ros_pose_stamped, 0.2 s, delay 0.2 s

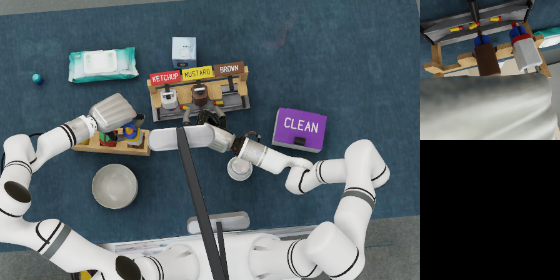R 408 4 182, 76 14 -63, 2 97 24, 66, tips -21 85 131, -32 144 146, -32 81 87, -42 81 67, -56 83 54. L 367 208 203, -35 -24 -91, 56 -83 0, 35, tips -3 93 122, 13 128 146, 18 80 84, 35 78 77, 50 82 63. Camera 63 27 1569, 18 -2 -98, -11 -99 0
right_pose: {position: {x: 0.4084, y: 0.0036, z: 0.1816}, orientation: {x: 0.061, y: 0.902, z: 0.105, w: 0.415}}
right_gripper: {position: 0.0662}
right_thumb: {thumb_x: -0.0214, thumb_y: 0.0848, thumb_z: 0.1314}
right_index: {index_x: -0.0323, index_y: 0.1445, index_z: 0.1456}
right_middle: {middle_x: -0.0321, middle_y: 0.0805, middle_z: 0.0869}
right_ring: {ring_x: -0.0423, ring_y: 0.0814, ring_z: 0.0670}
right_little: {little_x: -0.0563, little_y: 0.0834, little_z: 0.0544}
left_pose: {position: {x: 0.3668, y: 0.2082, z: 0.2030}, orientation: {x: 0.933, y: 0.287, z: -0.206, w: 0.066}}
left_gripper: {position: 0.0349}
left_thumb: {thumb_x: -0.0033, thumb_y: 0.0928, thumb_z: 0.1219}
left_index: {index_x: 0.0130, index_y: 0.1280, index_z: 0.1458}
left_middle: {middle_x: 0.0181, middle_y: 0.0800, middle_z: 0.0841}
left_ring: {ring_x: 0.0352, ring_y: 0.0784, ring_z: 0.0770}
left_little: {little_x: 0.0501, little_y: 0.0822, little_z: 0.0633}

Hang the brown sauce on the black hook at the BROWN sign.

right_pose: {position: {x: 0.4161, y: 0.0078, z: 0.1715}, orientation: {x: 0.032, y: 0.876, z: 0.050, w: 0.479}}
right_gripper: {position: 0.0635}
right_thumb: {thumb_x: -0.0214, thumb_y: 0.0847, thumb_z: 0.1314}
right_index: {index_x: -0.0323, index_y: 0.1446, index_z: 0.1456}
left_pose: {position: {x: 0.3667, y: 0.2092, z: 0.2027}, orientation: {x: 0.933, y: 0.288, z: -0.205, w: 0.065}}
left_gripper: {position: 0.0000}
left_thumb: {thumb_x: -0.0032, thumb_y: 0.0924, thumb_z: 0.1226}
left_index: {index_x: 0.0130, index_y: 0.1279, index_z: 0.1458}
